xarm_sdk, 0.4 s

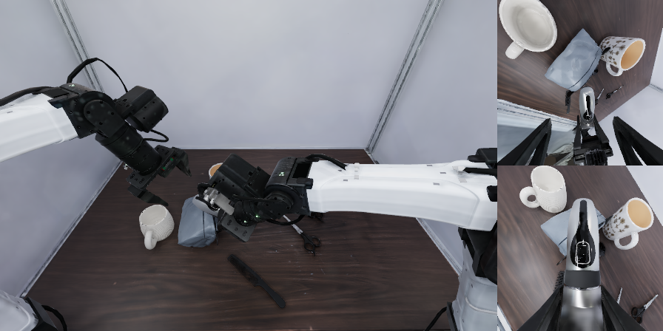R 233 41 149, 43 36 -83, 84 -48 23, 44. L 275 179 219, 18 -35 -92, 79 -51 35, 79. Camera -87 6 578, 78 0 -63, 0 -100 0
right.set_servo_cartesian([233.4, 40.8, 149.0, 164.5, -30.5, 68.2])
right.set_gripper_position(413)
left.set_servo_cartesian([274.5, 179.1, 219.2, 159.1, 10.5, 53.2])
left.set_gripper_position(748)

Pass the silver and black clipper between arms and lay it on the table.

right.set_servo_cartesian([227.2, 61.1, 163.9, 162.2, -32.4, 69.8])
right.set_gripper_position(0)
left.set_servo_cartesian([261.4, 175.0, 210.1, 164.7, 13.4, 56.2])
left.set_gripper_position(719)
